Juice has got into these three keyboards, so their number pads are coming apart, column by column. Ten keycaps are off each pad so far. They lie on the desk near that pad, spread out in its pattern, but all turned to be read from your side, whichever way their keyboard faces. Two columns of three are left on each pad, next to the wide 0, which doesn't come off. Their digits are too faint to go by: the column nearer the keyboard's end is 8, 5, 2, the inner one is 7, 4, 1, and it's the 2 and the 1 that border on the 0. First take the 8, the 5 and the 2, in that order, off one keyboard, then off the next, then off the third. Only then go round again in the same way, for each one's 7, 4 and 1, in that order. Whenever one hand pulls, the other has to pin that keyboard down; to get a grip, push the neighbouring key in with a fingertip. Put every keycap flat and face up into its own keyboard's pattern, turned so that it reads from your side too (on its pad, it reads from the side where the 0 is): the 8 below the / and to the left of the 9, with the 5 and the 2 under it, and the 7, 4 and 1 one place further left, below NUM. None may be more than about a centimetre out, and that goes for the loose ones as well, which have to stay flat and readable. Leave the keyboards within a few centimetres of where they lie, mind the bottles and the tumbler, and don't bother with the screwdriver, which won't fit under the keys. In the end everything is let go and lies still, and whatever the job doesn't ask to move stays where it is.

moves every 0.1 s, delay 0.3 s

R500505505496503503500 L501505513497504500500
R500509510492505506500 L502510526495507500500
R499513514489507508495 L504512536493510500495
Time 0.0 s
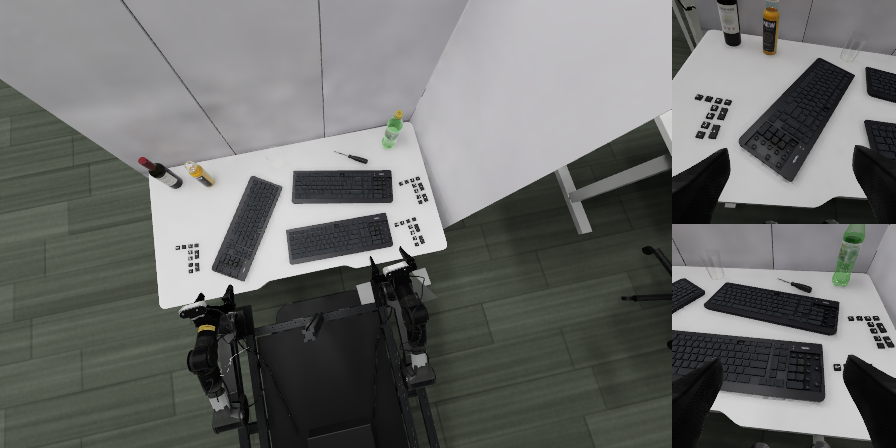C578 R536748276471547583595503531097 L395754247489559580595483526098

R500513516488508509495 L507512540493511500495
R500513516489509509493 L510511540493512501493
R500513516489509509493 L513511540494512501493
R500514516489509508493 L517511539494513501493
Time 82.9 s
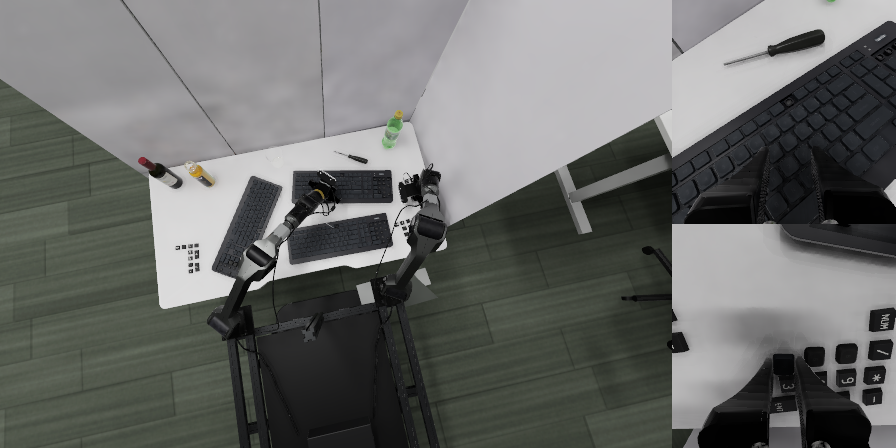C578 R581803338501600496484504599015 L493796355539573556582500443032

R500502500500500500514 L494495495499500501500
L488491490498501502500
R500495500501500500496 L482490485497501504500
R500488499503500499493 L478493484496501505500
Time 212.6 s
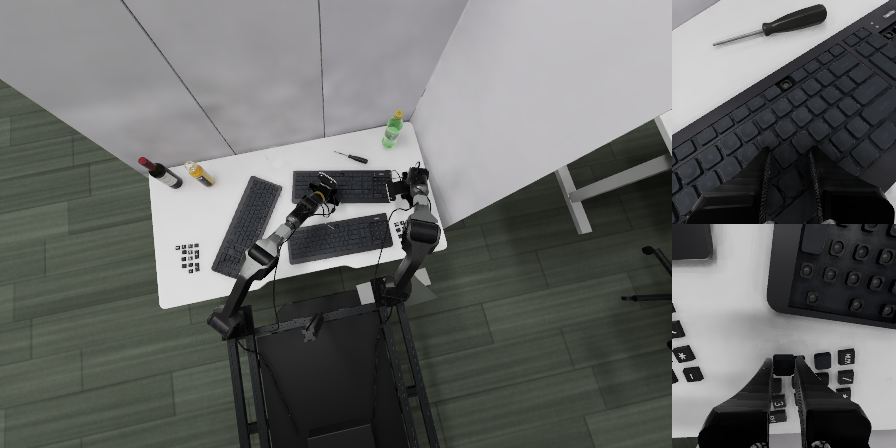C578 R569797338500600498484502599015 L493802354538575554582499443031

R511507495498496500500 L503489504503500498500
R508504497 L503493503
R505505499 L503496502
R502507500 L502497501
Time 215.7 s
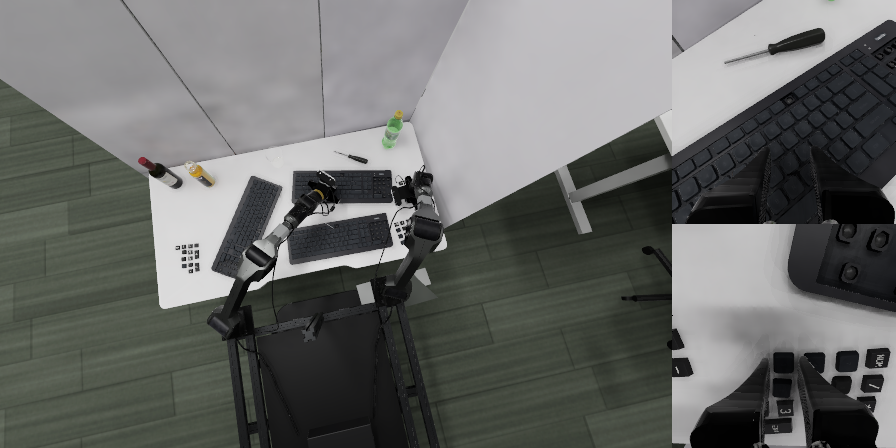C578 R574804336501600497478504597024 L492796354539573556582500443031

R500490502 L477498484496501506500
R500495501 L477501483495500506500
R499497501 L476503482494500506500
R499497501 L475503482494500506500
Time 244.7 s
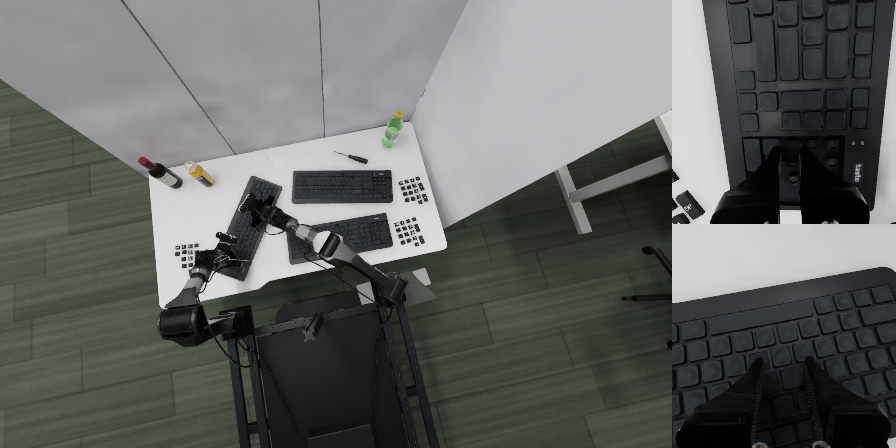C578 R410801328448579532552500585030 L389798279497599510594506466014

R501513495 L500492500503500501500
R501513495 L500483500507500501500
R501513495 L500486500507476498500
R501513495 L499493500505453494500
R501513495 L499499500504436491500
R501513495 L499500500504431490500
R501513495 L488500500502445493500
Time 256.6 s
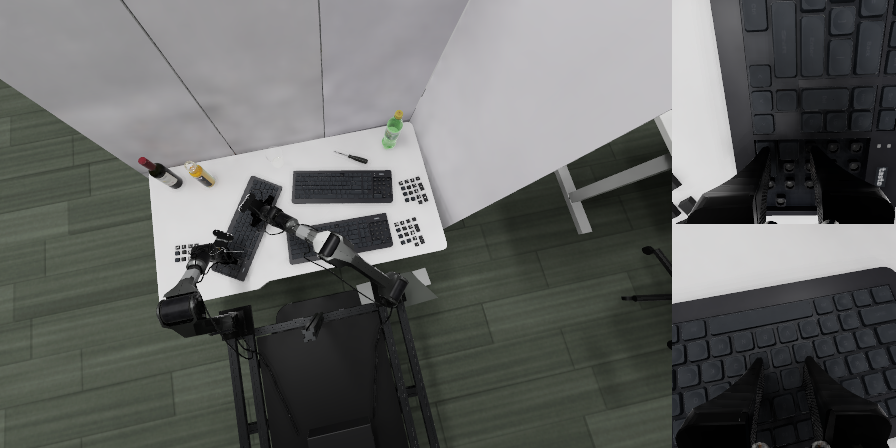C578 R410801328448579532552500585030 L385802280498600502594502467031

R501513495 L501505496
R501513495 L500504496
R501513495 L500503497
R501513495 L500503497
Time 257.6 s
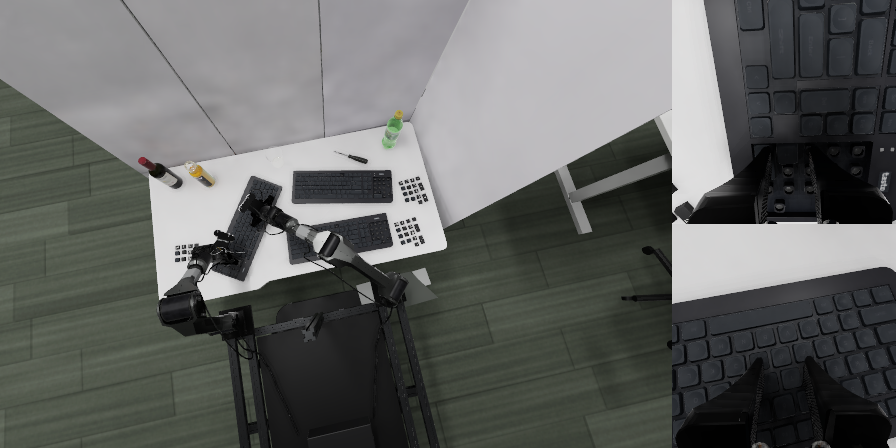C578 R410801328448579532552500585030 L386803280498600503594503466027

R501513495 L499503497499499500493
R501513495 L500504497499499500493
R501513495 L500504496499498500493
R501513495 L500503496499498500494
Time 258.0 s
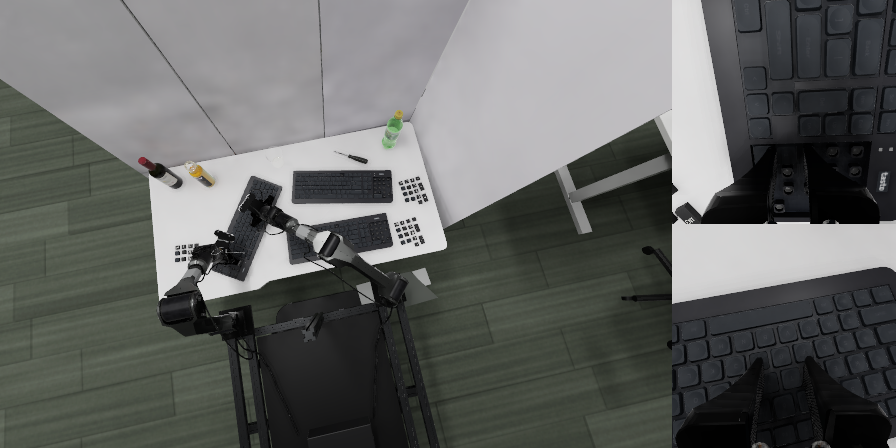C578 R410801328448579532552500585030 L386803280498600503594503465020

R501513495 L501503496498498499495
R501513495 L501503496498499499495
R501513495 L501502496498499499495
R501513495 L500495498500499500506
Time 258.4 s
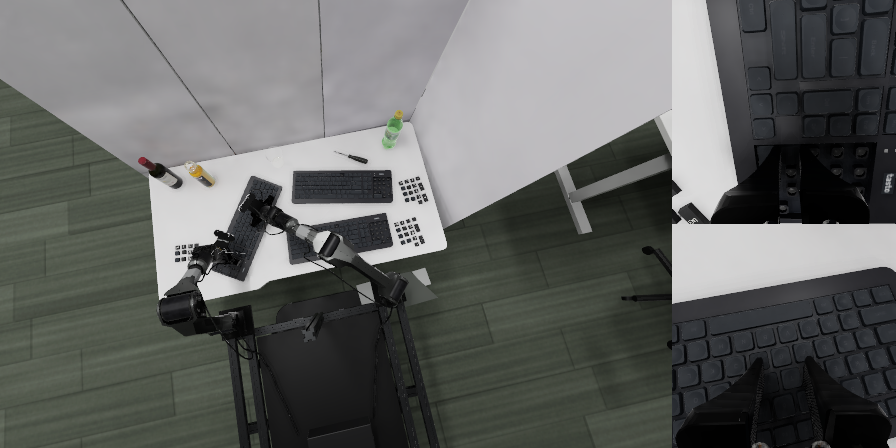C578 R410801328448579532552500585030 L385803280497600504594504465014

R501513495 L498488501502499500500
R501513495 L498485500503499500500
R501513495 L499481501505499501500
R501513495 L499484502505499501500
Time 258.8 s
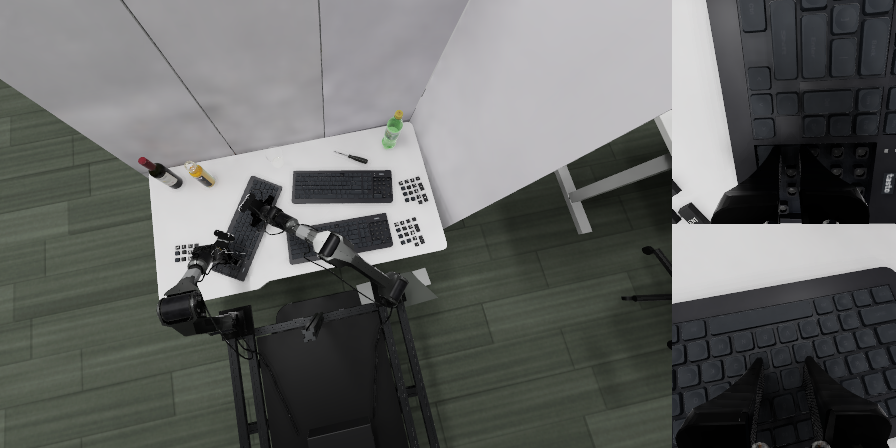C578 R410801328448579532552500585030 L385803280497600504594504465014

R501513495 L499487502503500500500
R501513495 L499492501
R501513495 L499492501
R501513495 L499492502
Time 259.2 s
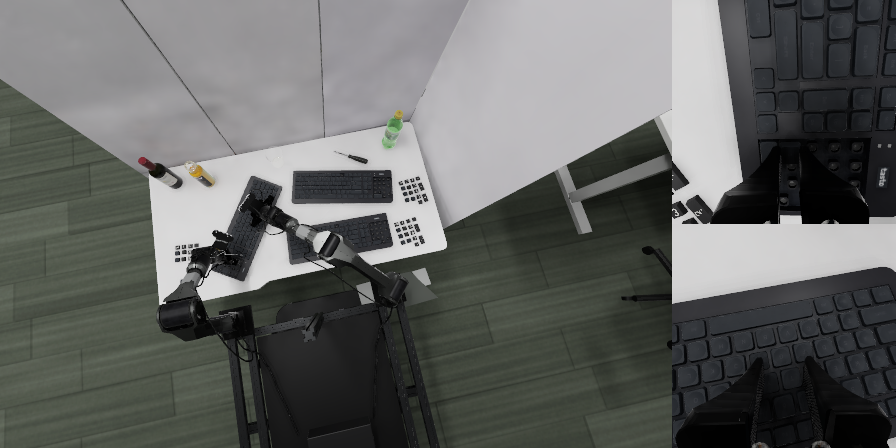C578 R410801328448579532552500585030 L385801280496600508594506466014

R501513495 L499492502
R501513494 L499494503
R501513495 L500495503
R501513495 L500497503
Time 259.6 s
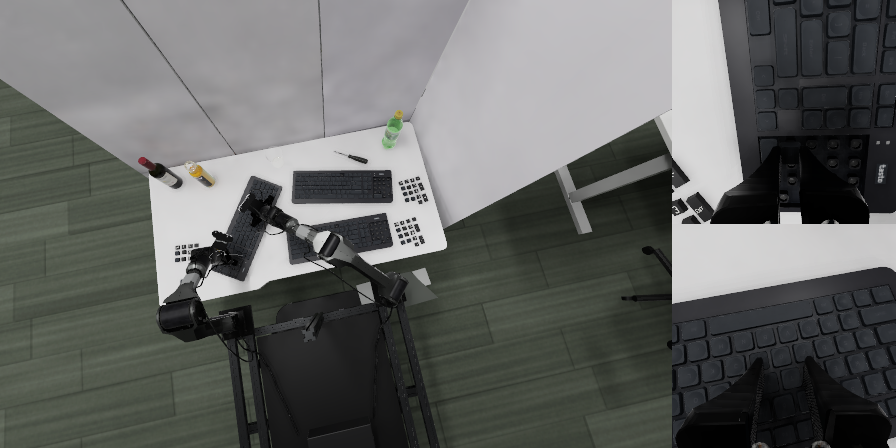C578 R410801328448579532552500585030 L385800280497600507594506466014

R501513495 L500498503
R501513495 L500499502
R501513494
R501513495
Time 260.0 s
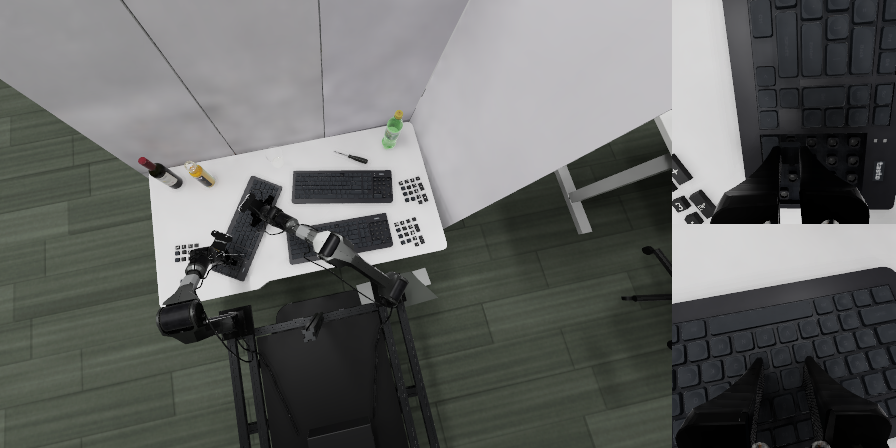C578 R410801328448579532552500585030 L385799280497600508594506466014

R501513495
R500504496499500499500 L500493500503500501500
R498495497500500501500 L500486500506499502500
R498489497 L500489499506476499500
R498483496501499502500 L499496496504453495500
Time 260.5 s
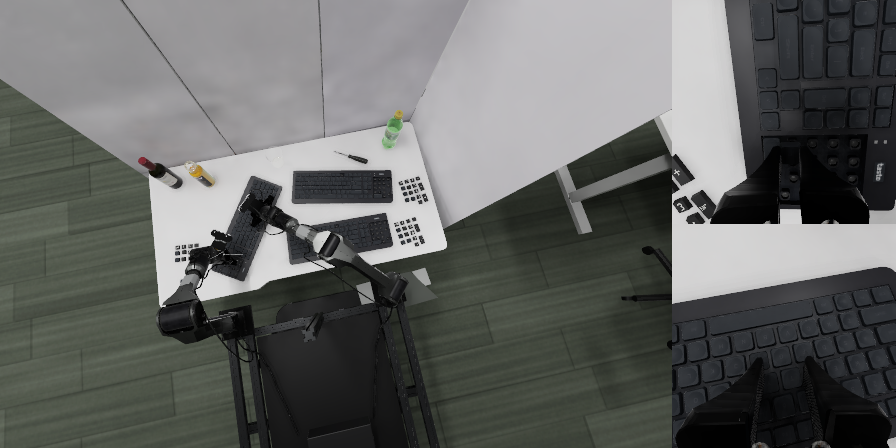C578 R410801328448579532552500585030 L385798281497599509594506466014

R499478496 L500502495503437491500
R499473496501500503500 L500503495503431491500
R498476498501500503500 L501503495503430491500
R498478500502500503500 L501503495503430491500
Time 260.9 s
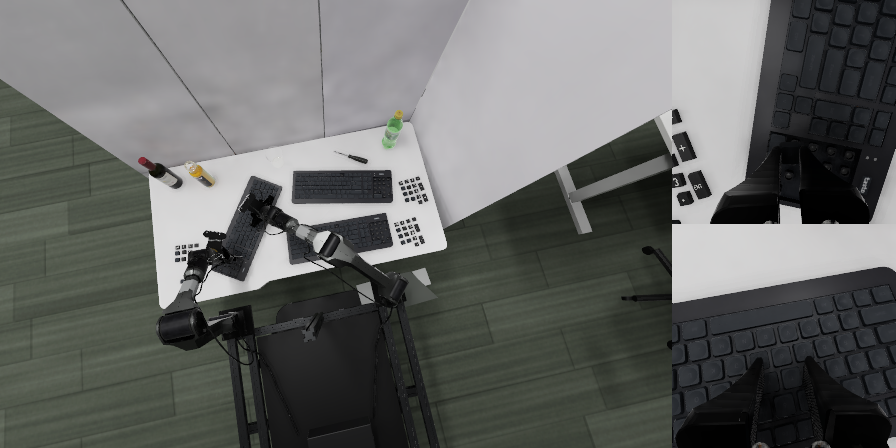C578 R410800328448579532552500585030 L384794281495599515600505498014

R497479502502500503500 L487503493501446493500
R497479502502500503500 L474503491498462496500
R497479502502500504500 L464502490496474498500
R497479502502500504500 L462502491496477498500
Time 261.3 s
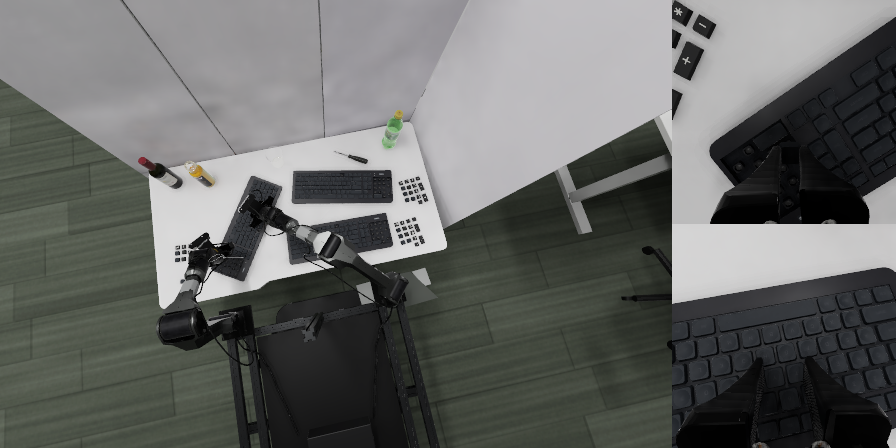C578 R411799327448579532552500586030 L385795279494599515572494569014

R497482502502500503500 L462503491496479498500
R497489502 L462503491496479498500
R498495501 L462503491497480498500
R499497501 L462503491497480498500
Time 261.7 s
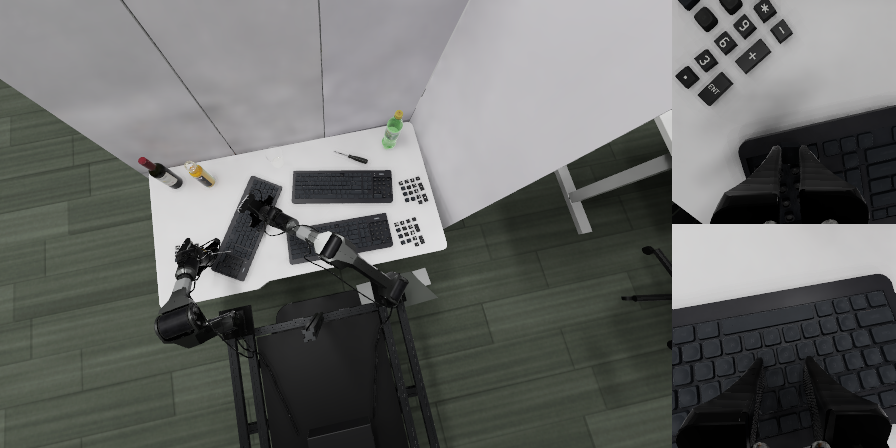C578 R411796327447578532552500586030 L374794277492599510547495588014

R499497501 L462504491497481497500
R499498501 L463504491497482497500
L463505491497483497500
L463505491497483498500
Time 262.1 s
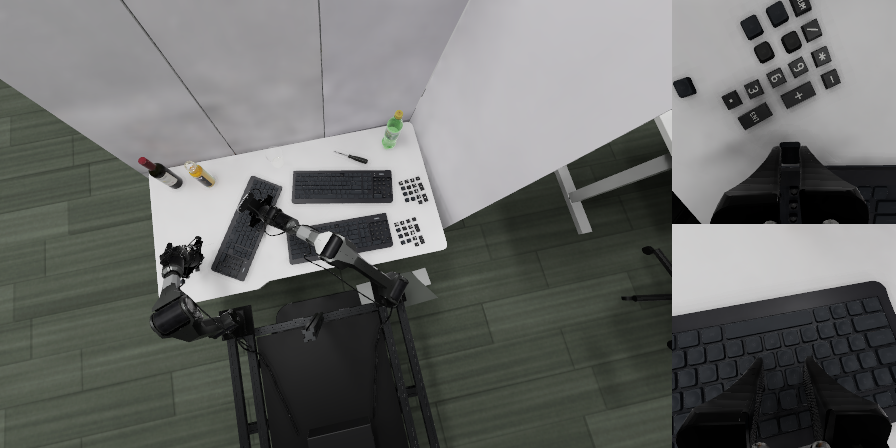C578 R410794327446577533552500586030 L361794274492599506526497597014

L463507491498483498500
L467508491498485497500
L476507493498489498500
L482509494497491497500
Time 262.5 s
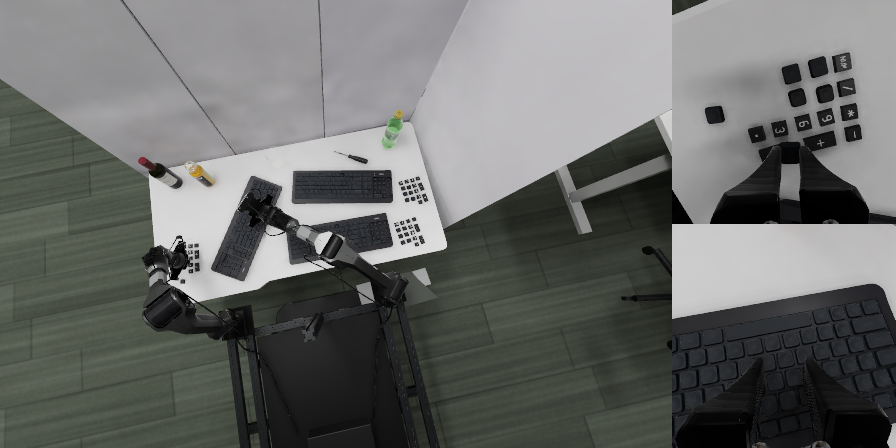C578 R410794327445577533552500586030 L349795272493600502507498600014

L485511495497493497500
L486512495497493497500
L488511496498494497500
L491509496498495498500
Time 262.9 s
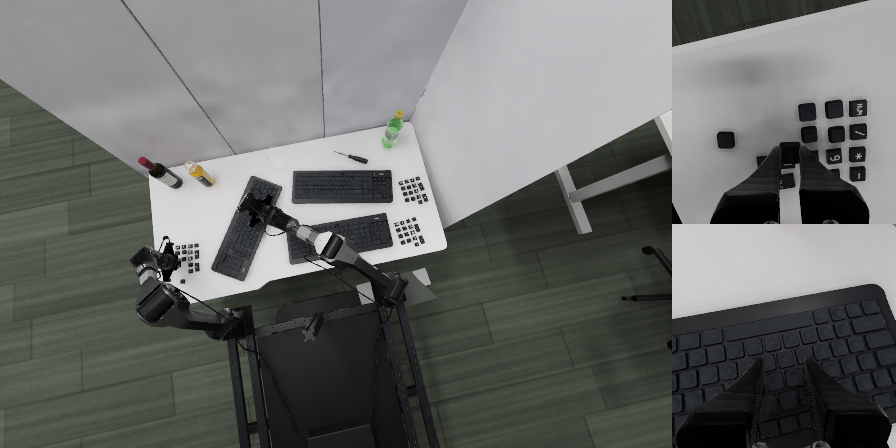C578 R410794327445577533552500586030 L340797270495600499494500600014

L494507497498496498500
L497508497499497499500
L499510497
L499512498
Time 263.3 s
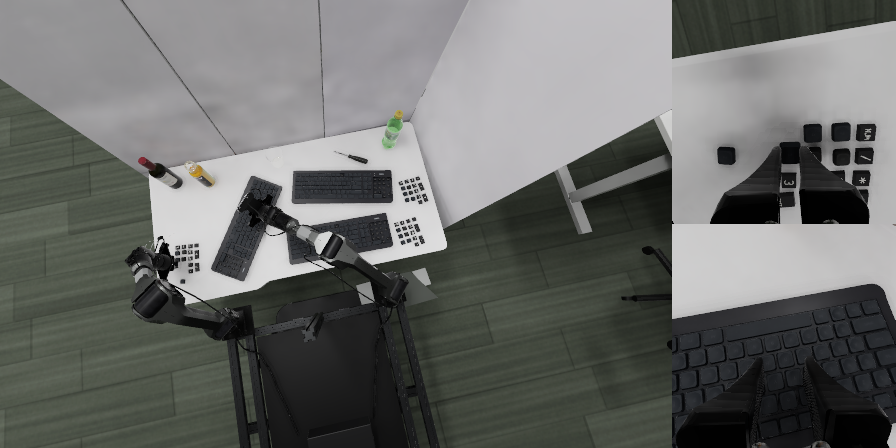C578 R410794327445577533552500586030 L336799270497600498490502599014

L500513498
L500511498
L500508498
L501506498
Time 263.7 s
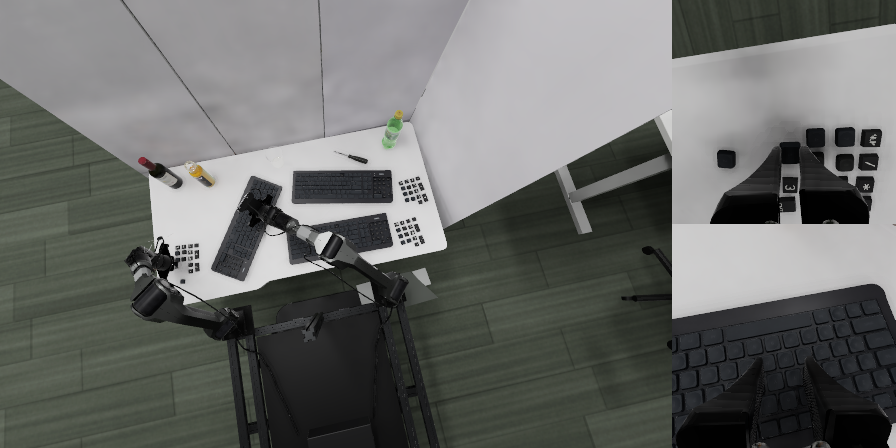C578 R410794327445577533552500586030 L336801269498600497489503599014

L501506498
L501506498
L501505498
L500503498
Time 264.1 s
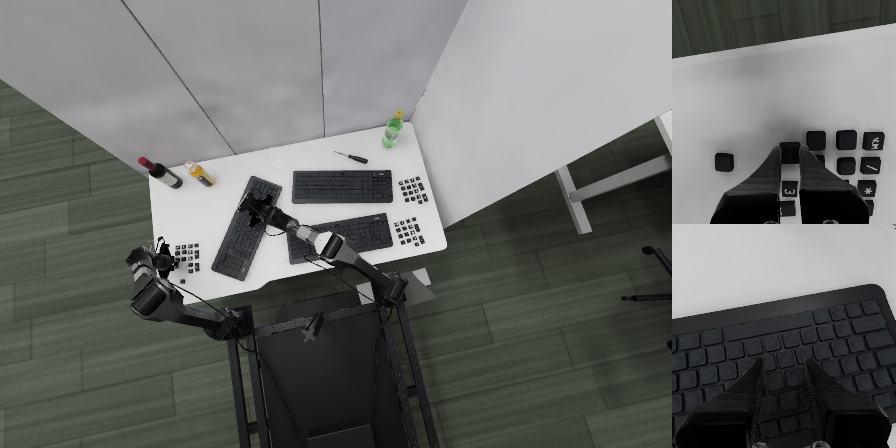C578 R410794327445577533552500586030 L336802269498600497488503599014

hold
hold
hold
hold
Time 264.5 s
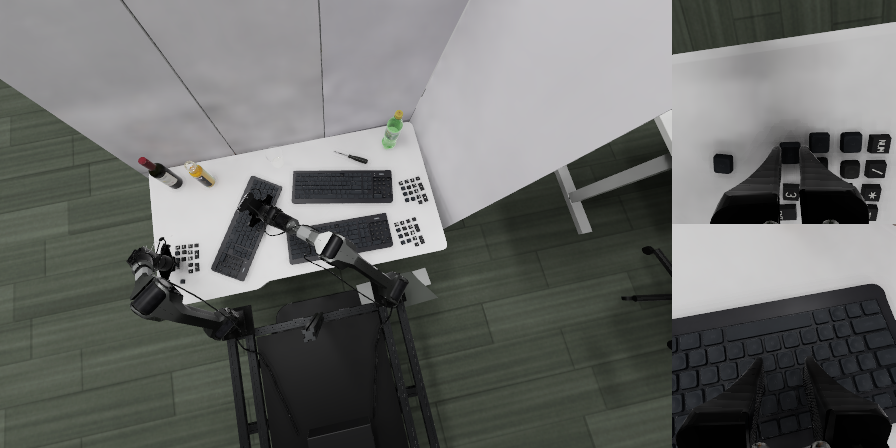C578 R410794327445577533552500586030 L336803269499600497487503599014

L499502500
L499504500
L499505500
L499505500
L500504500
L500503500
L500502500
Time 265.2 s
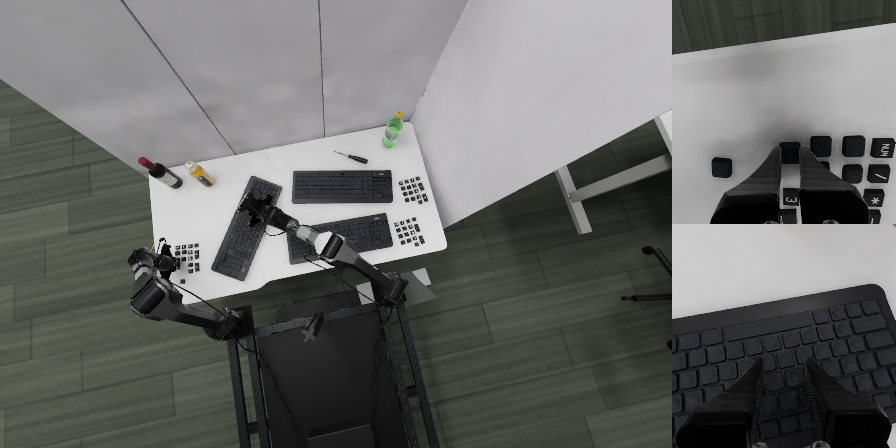C578 R410794327445577533552500586030 L336804269499600497487503599014

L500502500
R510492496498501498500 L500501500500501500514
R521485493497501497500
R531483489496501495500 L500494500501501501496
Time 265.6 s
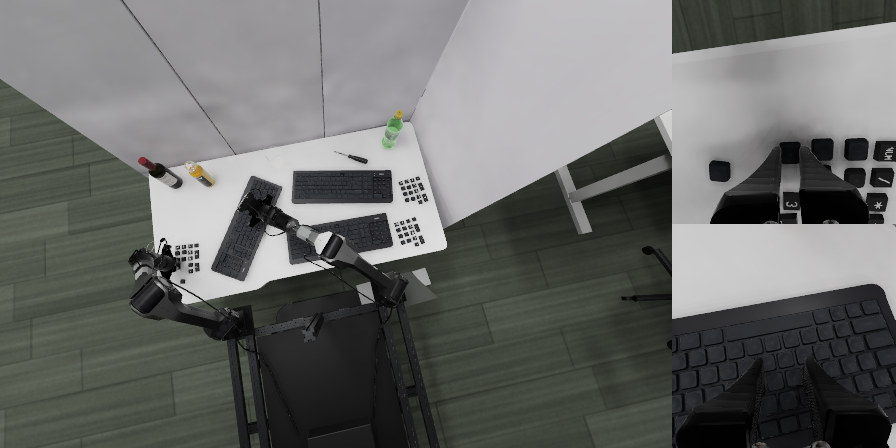C578 R410794327445577533552500586030 L336805269499600497487503599014

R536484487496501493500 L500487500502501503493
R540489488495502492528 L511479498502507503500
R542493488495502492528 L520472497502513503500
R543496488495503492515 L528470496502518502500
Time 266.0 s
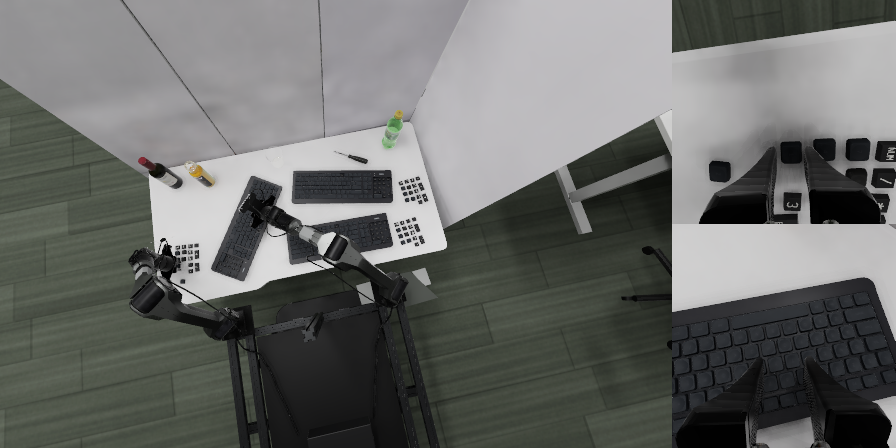C578 R415789324447579532552501585030 L336805269499600497487503599020

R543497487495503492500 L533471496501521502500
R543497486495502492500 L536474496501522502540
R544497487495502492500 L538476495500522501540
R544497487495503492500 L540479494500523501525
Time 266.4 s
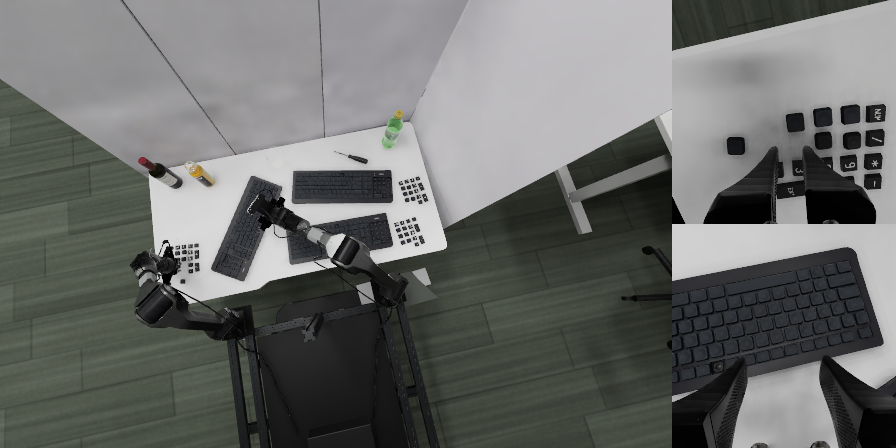C578 R427785320454584529554501584058 L341797267494600501498499600018

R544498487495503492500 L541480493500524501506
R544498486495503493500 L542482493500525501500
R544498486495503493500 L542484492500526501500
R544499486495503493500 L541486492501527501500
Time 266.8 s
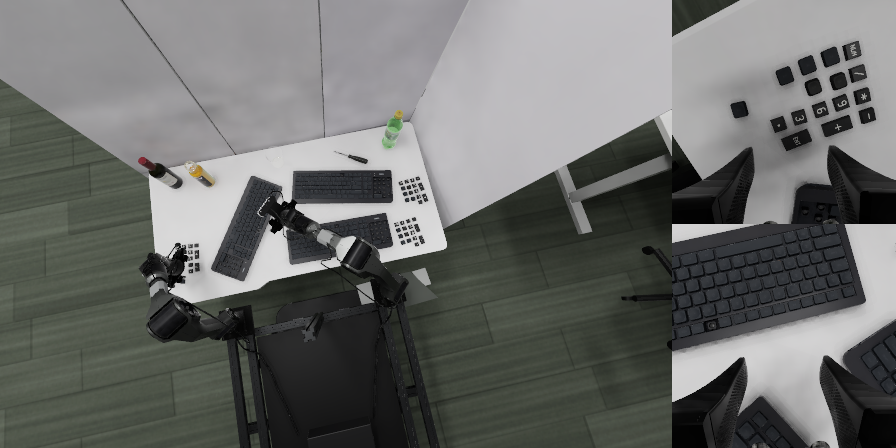C578 R439783316460588527556500583058 L353790266493600504521498598058

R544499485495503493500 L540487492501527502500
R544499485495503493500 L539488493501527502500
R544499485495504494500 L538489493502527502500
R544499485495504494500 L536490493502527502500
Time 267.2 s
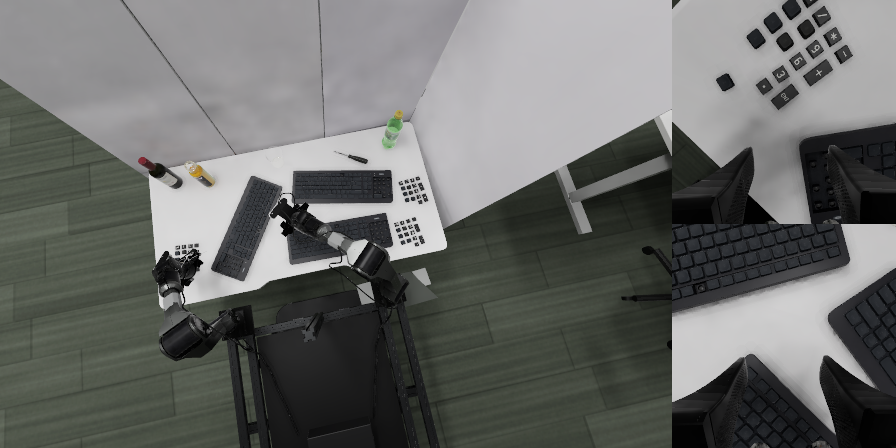C578 R452781313466591525559500581058 L365785264492599508547497588058

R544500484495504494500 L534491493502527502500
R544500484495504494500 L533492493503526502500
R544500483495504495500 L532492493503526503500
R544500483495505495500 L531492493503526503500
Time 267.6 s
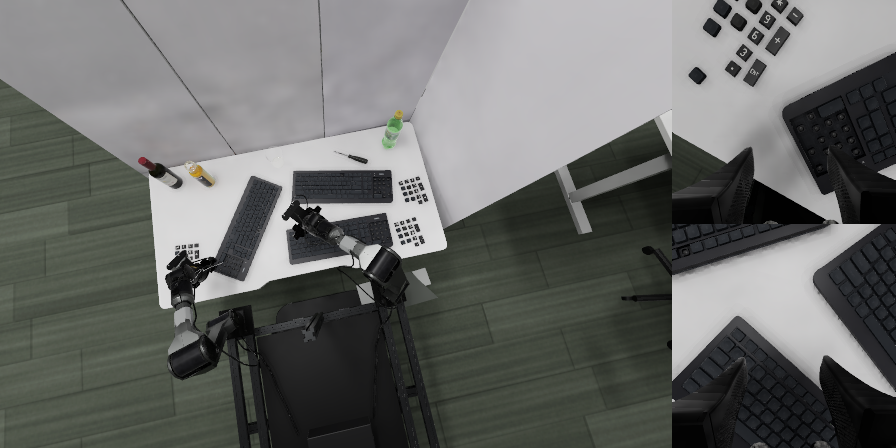C578 R464779309471593523562500579058 L376782262492599513571496571058

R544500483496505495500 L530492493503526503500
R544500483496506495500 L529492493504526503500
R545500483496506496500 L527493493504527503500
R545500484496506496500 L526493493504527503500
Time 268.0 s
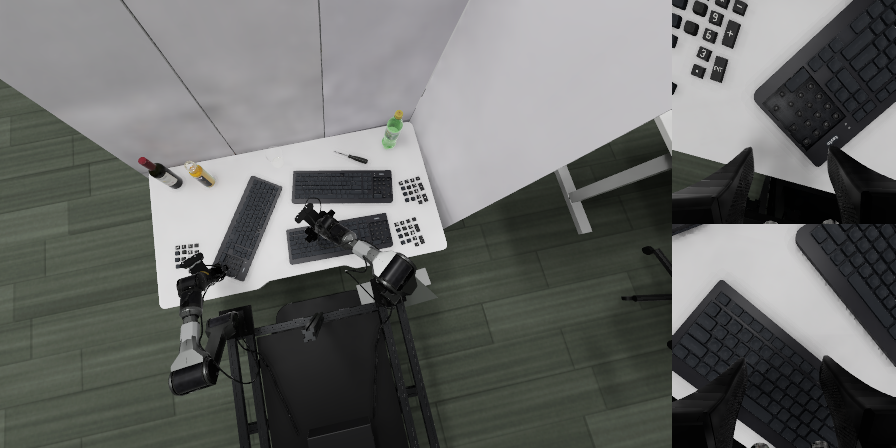C578 R476777305475595521565500576058 L386779261494598520587496548058

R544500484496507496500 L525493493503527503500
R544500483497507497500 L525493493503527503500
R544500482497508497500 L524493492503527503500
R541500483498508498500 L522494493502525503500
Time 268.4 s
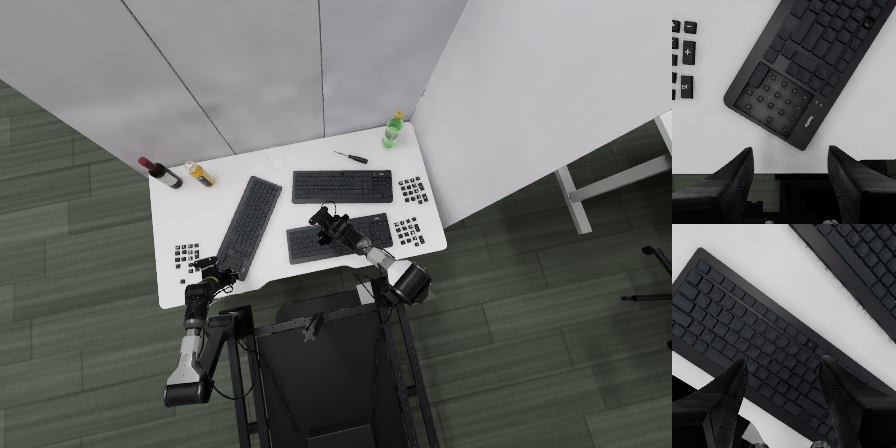C578 R489775301478595521570500571058 L395777260498596527598496522058

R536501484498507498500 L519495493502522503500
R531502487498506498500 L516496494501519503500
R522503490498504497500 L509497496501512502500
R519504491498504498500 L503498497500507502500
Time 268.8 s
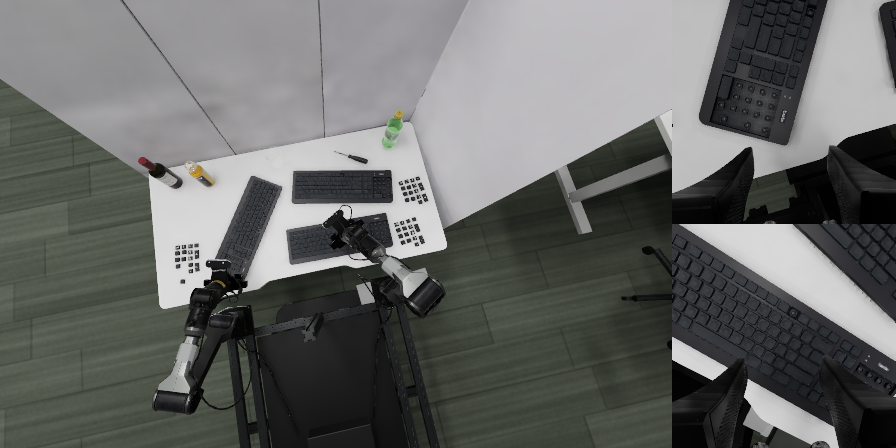C578 R501773297480595522576501565058 L403775259505595530600497494058

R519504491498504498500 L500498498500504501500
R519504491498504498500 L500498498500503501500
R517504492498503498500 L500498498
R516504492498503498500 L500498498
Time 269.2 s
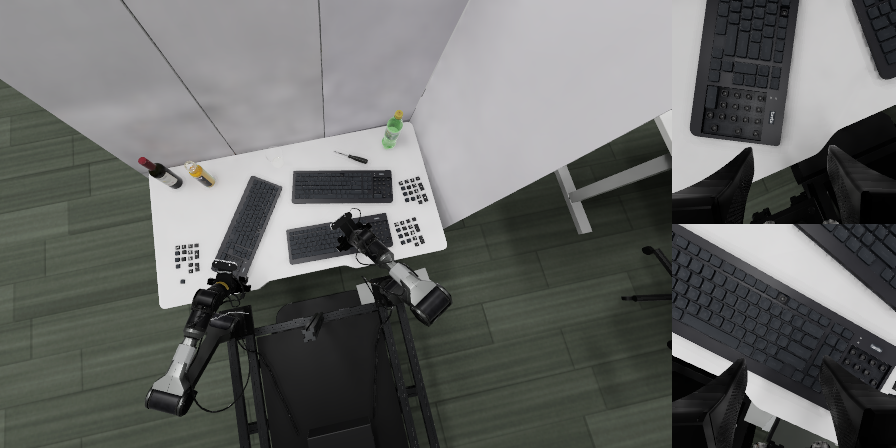C578 R506772295480595524579501561058 L406775258507595530598498483058

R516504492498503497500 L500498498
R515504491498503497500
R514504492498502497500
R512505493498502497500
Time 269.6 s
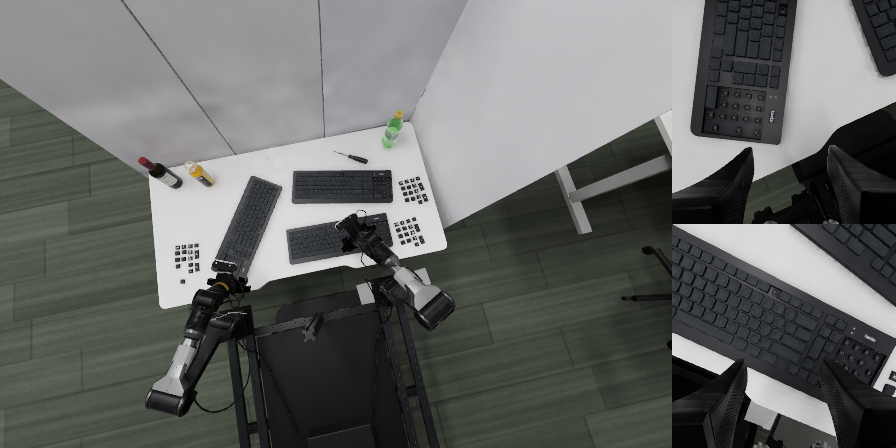C578 R510772295481595525581501558058 L406774258507595530598499482058

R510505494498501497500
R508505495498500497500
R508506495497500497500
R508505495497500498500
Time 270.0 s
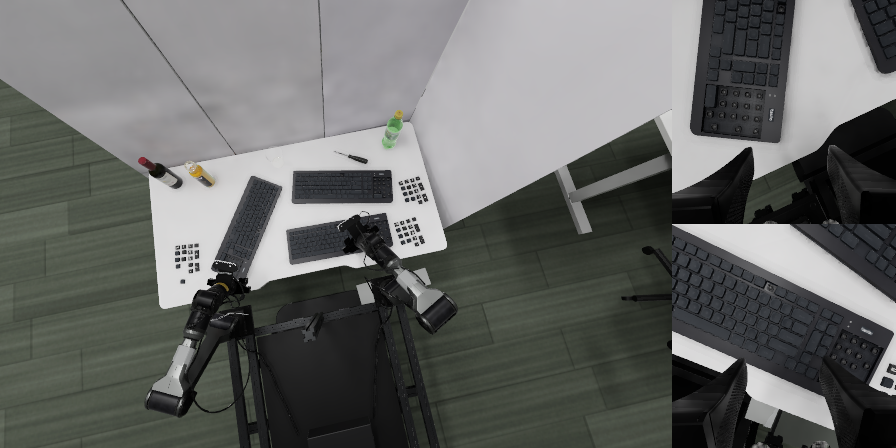C578 R512772294481595526582501557058 L406774257507595529598499481058

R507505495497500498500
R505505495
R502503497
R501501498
